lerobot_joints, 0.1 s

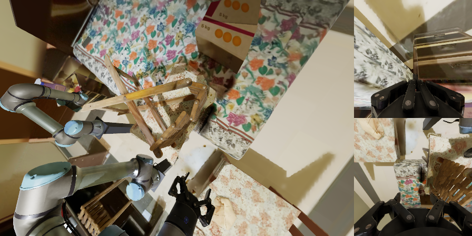R joints 23 -114 104 -92 -64 -62, 372 -584 1004, 47 2 -88, 2 100 3, 87. L joints 163 -30 116 -215 -103 15, 116 984 456, 39 53 -75, -81 59 0, 0. Camera 555 -513 1458, -6 28 -96, 54 -80 -27
{"right_j1.pos": 23.0, "right_j2.pos": -113.8, "right_j3.pos": 104.3, "right_j4.pos": -92.2, "right_j5.pos": -64.0, "right_j6.pos": -61.7, "right_grip.pos": 100, "left_j1.pos": 163.0, "left_j2.pos": -30.3, "left_j3.pos": 115.5, "left_j4.pos": -215.3, "left_j5.pos": -103.3, "left_j6.pos": 14.9, "left_grip.pos": 0}

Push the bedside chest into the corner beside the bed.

{"right_j1.pos": 23.0, "right_j2.pos": -113.8, "right_j3.pos": 104.3, "right_j4.pos": -92.2, "right_j5.pos": -64.0, "right_j6.pos": -61.7, "right_grip.pos": 100, "left_j1.pos": 161.7, "left_j2.pos": -30.8, "left_j3.pos": 114.4, "left_j4.pos": -214.7, "left_j5.pos": -101.6, "left_j6.pos": 13.1, "left_grip.pos": 0}
